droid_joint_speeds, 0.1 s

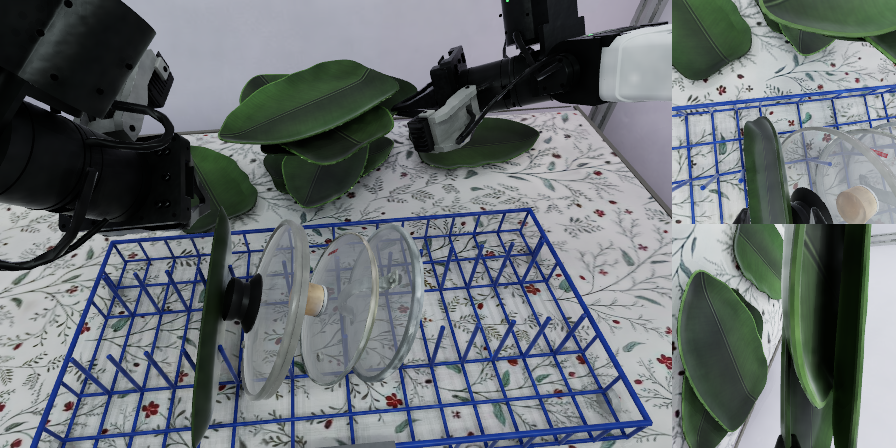R joints 17 127 103 -9 -43 -108, 530 -115 181, 38 83 -41, 27 33 91, 2. L joints -46 94 87 -48 -15 -37, 325 123 221, 56 -22 -80, -13 -98 18, 31. Camera 37 -11 486, 69 -1 -73, -6 -100 -3

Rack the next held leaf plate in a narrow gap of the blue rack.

[0.00, 0.00, 0.00, 0.00, 0.00, 0.00, 1.00, -0.13, 0.16, 0.19, -0.07, -0.32, 0.54, 0.67]
